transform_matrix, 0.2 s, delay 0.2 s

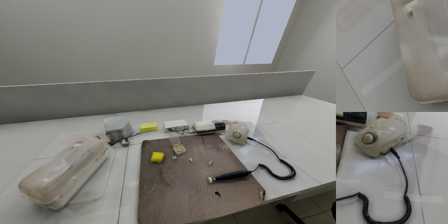R 362 -485 361, 83 2 -56, 19 -95 24, 68. L 372 481 364, 64 0 -76, -40 -85 -33, 68. Base. Head 0 29. Camera 138 1 524, 88 0 -48, 0 -100 -1
right matrix: 0.524 0.189 0.830 0.362 0.306 -0.952 0.024 -0.485 0.795 0.241 -0.557 0.361; gripper: 0.068
left matrix: 0.652 -0.400 0.645 0.372 -0.521 -0.854 -0.003 0.481 0.552 -0.334 -0.764 0.364; gripper: 0.068
base: 0.000 0.000 0.000
head: 0.000 0.498

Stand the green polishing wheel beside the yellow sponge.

right matrix: 0.525 0.189 0.830 0.362 0.306 -0.952 0.023 -0.485 0.794 0.242 -0.557 0.361
left matrix: 0.652 -0.400 0.645 0.372 -0.521 -0.854 -0.003 0.480 0.552 -0.334 -0.764 0.364
base: 0.020 0.005 -0.010
